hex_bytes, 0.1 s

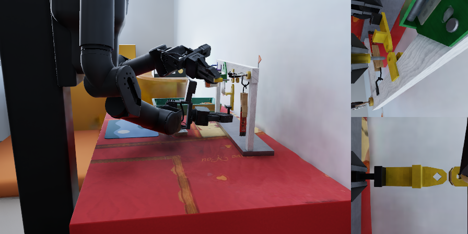R 192 262 1041, 99 9 7, 7 0 -100, 14. L 142 117 1049, 69 39 -61, 5 -87 -50, 15. Camera 334, 0 24 97, 100 0 0

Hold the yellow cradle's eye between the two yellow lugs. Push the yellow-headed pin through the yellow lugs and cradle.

818800808800800800FFF800800800800800800FFF
